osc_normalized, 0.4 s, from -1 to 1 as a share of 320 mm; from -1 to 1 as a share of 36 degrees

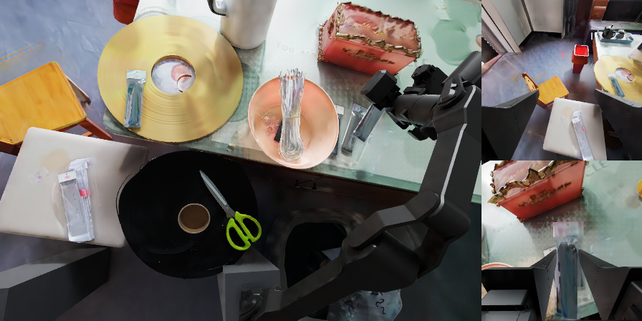R 474 -628 130, 50 -16 -85, -53 -83 -16, 30. L 351 314 287, 78 2 -63, 1 -100 -2, 86. Camera 230 -192 602, 20 -14 -97, -3 -99 14

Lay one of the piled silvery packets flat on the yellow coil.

[-0.052, 0.138, 0.212, -0.052, -0.047, 0.070, 0.49, 0.000, 0.000, 0.000, 0.000, 0.000, 0.000, -1.00]
